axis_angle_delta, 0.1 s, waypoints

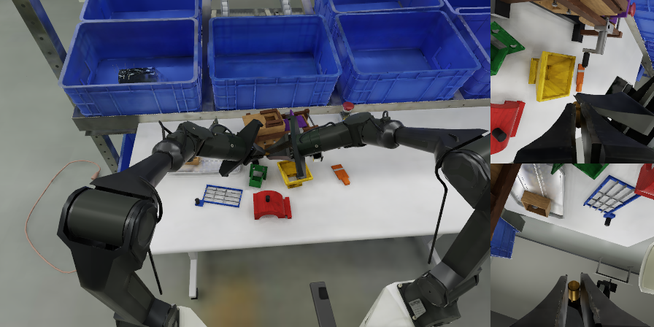R 345 7 159, 18 86 -48, -95 2 -32, 9. L 343 38 173, 32 -73 -60, 25 -55 80, 4. Camera -137 126 733, 62 -7 -78, -11 -99 0

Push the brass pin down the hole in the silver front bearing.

right position: 0.0 0.0 -0.2; rotation: -0.16 0.88 -0.46 0.4; gripper: 0.0
left position: -0.1 0.0 0.0; gripper: 1.6
